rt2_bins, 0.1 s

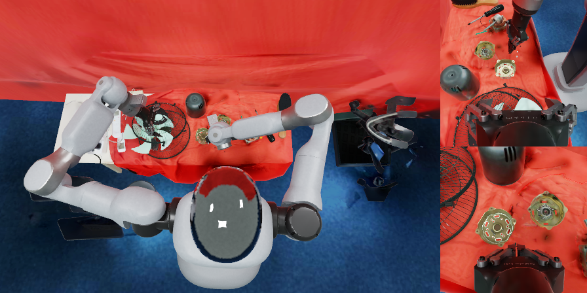R 395 60 54, 27 11 -96, 36 -93 -1, 4. L 389 271 208, -4 -47 -88, -100 9 0, 100. Camera -33 10 1287, 30 1 -95, 5 -100 0

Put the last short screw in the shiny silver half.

0 135 138 128 128 128 128 255 128 128 128 128 128 128 6
